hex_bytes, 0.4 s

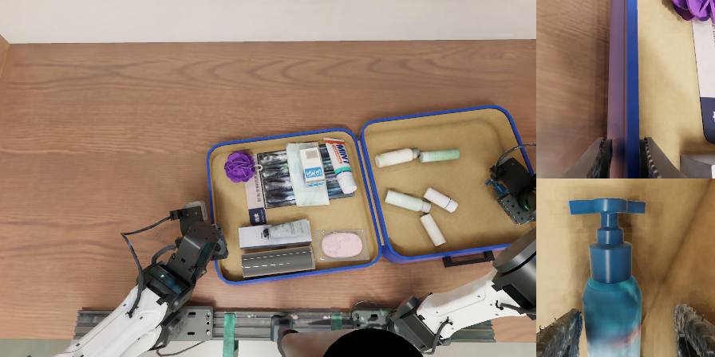R 565 867 261, 23 93 30, 80 -36 49, 55. L -142 870 189, 16 75 64, 94 -31 12, 15. Camera 914, -2 94 34, 100 2 0

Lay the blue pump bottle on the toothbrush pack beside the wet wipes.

81F7FA80580781A7E87C8800800800800800800EB8
